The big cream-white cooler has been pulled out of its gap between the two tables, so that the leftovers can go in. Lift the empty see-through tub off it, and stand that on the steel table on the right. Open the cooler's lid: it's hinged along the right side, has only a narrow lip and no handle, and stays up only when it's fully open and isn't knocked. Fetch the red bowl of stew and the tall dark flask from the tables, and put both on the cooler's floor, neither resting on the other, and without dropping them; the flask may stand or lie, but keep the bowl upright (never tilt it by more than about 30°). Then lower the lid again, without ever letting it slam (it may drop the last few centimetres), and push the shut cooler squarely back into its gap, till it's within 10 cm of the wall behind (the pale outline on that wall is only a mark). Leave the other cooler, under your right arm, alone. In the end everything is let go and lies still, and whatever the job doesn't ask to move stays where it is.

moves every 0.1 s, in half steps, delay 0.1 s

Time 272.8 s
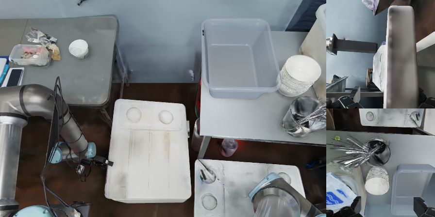C562 R615629340504587548400501507088 L418811329594518472482598500087

L491540505502490485500
L489540505503486487500
L487542506503484487500
L485544504503480487500
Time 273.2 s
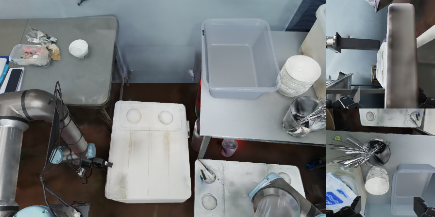C562 R615629340504587548400501507088 L416816329596512476488599500087

L483544505502480485500
L487538504501482487500
L485536504501484489500
L481536505501484489500
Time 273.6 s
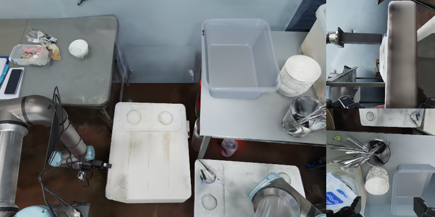C562 R615629340504587548400501507088 L415821329599507484493600500087

L479538506501482489500
L476540504501482489500
L476538504501482489500
L474532505500486494500
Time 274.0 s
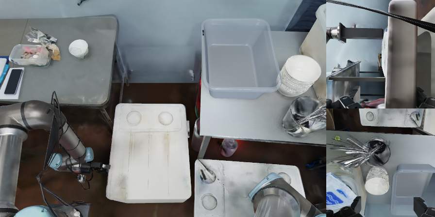C562 R615629340504587548400501507088 L412825330600502491498600500087

L472526504501490496500
L474522503501494498500
L474520503
L482522501
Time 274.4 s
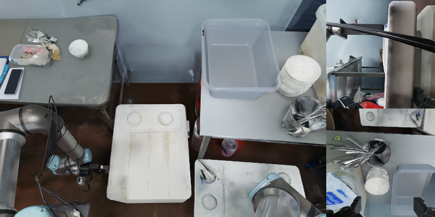C562 R615629340504587548400501507088 L409828330600500495500600500087

L486524502
L492526502
L494526502
L496526501
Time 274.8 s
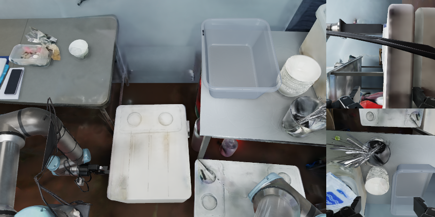C562 R615629340504587548400501507088 L407831330600500495500600500087

L498528501
L486520502
L475512501
L465506501
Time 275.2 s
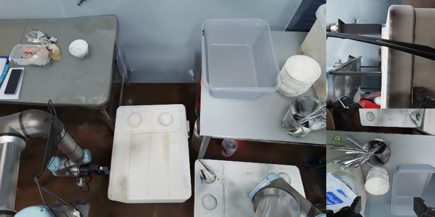C562 R615629340504587548400501507088 L407834330600500495500600500087

L469502500
L465456501
L461410500
L457366502
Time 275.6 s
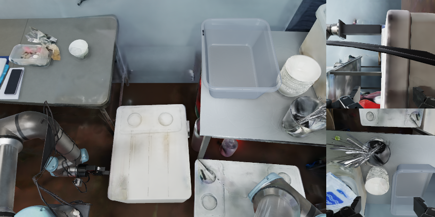C562 R615629340504587548400501507088 L403832330600500496500600500087

L452338501
L463368502
L475406501
L486446502
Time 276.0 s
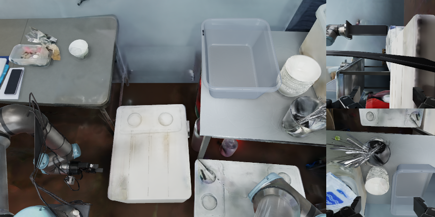C562 R615629340504587548400501507088 L398815330600500496500600500087

L492472502
L496486501
L499494502
hold
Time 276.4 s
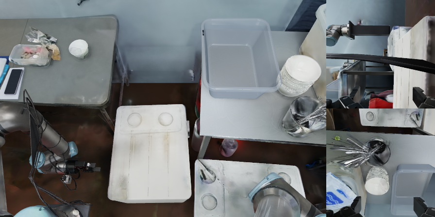C562 R615629340504587548400501507088 L397812330600500496500600500087

hold
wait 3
L504500499500502500500
L515494496504510501500
L535486490509522504500
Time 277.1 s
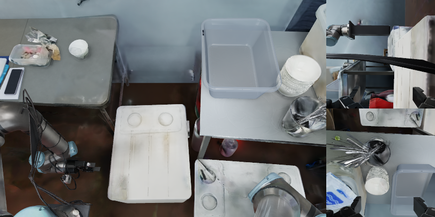C562 R615629340504587548400501507088 L397811330600500495500600501087

L557476482516536504500
L581466471524552506500
L601458460531566506500
L616452445538580504500
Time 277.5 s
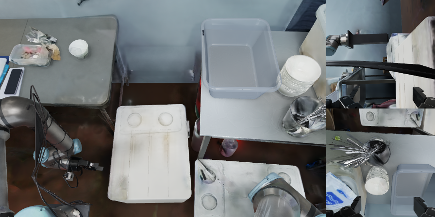C562 R615629340504587548400501507088 L404808328598503479499600508087

L626446430544594502500
L630444416548604501500
L629442402553612498500
L624444391555620495500
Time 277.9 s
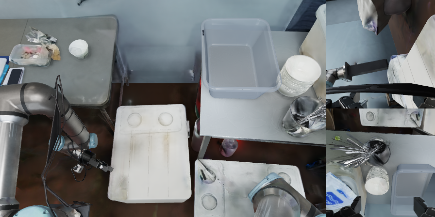C562 R615629340504587548400501507088 L420802320582511444504596526087

L615446381558624490500
L603448376558628486500
L590450376557630482500
L576452377556628478500
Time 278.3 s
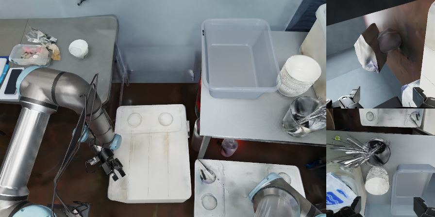C562 R615629340504587548400501507088 L434795306545526415526588541087

L565456382554626477500
L555460390549622474500
L547464400544616473500
L540466410540608472500
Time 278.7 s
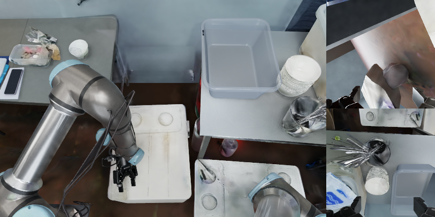C562 R615629340504587548400501507088 L442790292502544410555575538087

L532470421536600471500
L526472430530588473500
L521476442525576477500
L516482454519560480500
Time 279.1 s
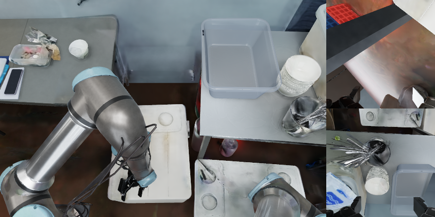C562 R615629340504587548400501507088 L446787282473558423575563521087

L512486468515544486500
L507492479508528492500
L503494489505516495500
L501498496501508498500
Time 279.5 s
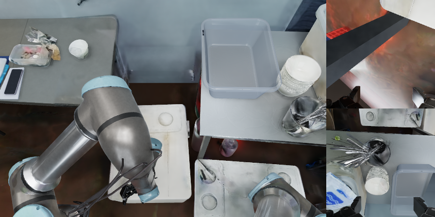C562 R615629340504587548400501507088 L447785279464563432581558511087

L499498498
hold
hold
hold
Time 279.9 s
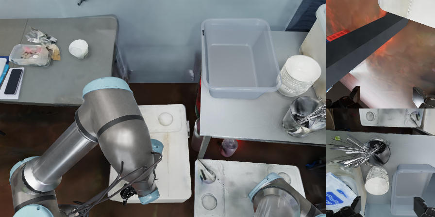C562 R615629340504587548400501507088 L447785278463564432582557509087

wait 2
L500506500502500501500
L502522501506504500500
L503548503515510500500
L505578505522516498500
L510608508530524496500
L515634510538530494500
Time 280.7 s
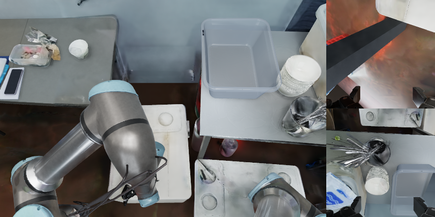C562 R615629340504587548400501507088 L447791279460568438582556509087

L520654513545534492500
L525668516553536488500
L530676517557536482500
L534676518560534477500
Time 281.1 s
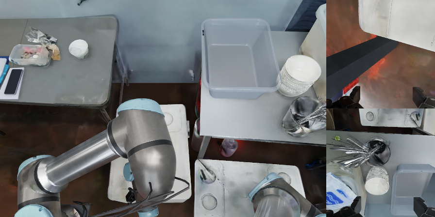C562 R615629340504587548400501507088 L450810280455580459585552507087

L536672517559534473500
L540660516557532468500
L539646514554528464500
L539628514551526461500
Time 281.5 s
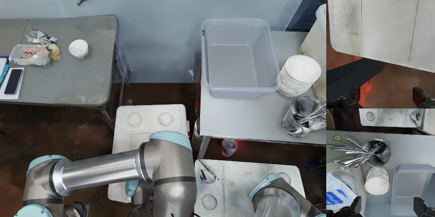C562 R615629340504587548400501507088 L454830282461591486592540506087

L538608510545522461500
L534590509539518462500
L529570507532514466500
L524552506525510470500
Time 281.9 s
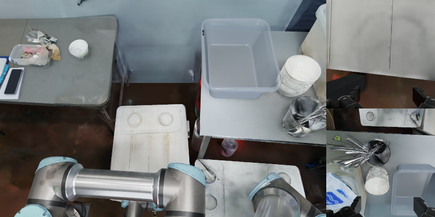C562 R615629340504587548400501507088 L458843284476597507597524503087

L518536503519508478500
L511522503512504484500
L506514500506502490500
L504508501503500495500
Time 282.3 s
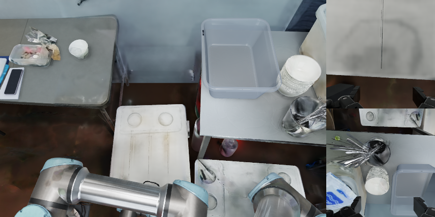C562 R615629340504587548400501507088 L460847284485598515599515501087

L502504499
hold
hold
hold
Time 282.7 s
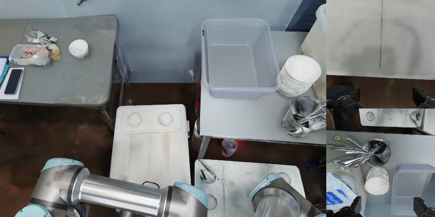C562 R615629340504587548400501507088 L461847284486598515599514502087

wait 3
L500500506
L499498511
L500498516
L501498518
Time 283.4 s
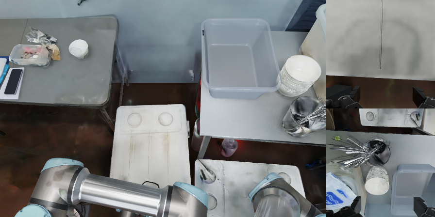C562 R615629340504587548400501507088 L460847285486598515599514502087

L501496520
L501496520
L501496520
L501496520
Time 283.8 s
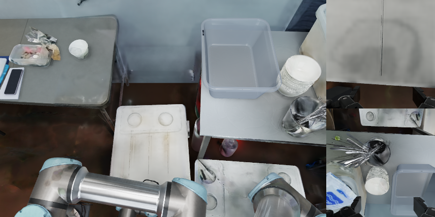C562 R615629340504587548400501507088 L460847287485598515599514502087

L501496518
L499496519502502499500
L499496519
L498496523
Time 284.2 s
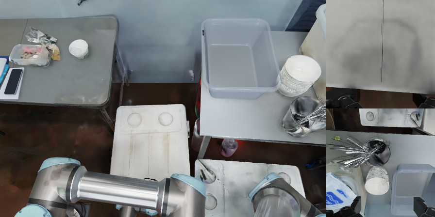C562 R615629340504587548400501507088 L460847289486598515599514501087

L495496528502502499500
L493496529
L492496531502504499500
L492494531
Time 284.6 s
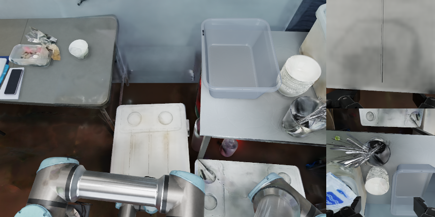C562 R615629340504587548400501507088 L460846291486598515599514500087

L492494531
L491494534
L488492541502504499500
L489492544
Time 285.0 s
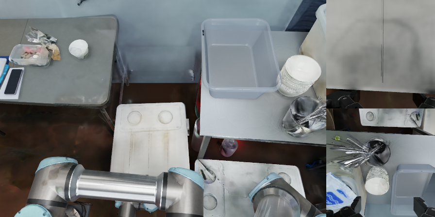C562 R615629340504587548400501507088 L459846294486598515599514500087

L490492540
L493494535502504499500
L493496535
L493496533
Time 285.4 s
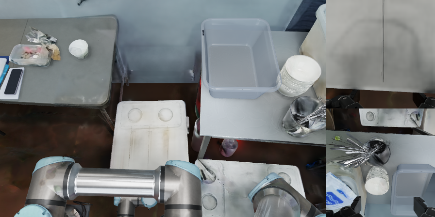C562 R615629340504587548400501507088 L458846298487598515599514498087

L494496533502504499500
L494496533
L496494532
L496494532502504499500
